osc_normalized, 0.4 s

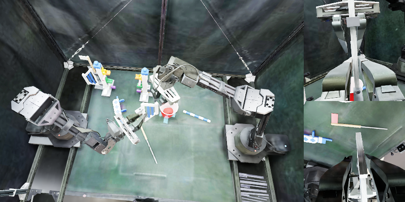R 87 2 270, -23 15 -96, -76 -64 9, 22. L 34 57 271, 65 -72 25, -75 -65 8, 8. Camera -229 14 984, 42 2 -91, 8 -100 1

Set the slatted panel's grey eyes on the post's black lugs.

[-0.017, 0.011, -0.059, 0.000, 0.000, 0.000, 0.28, 0.000, 0.000, 0.000, 0.000, 0.000, 0.000, 1.00]
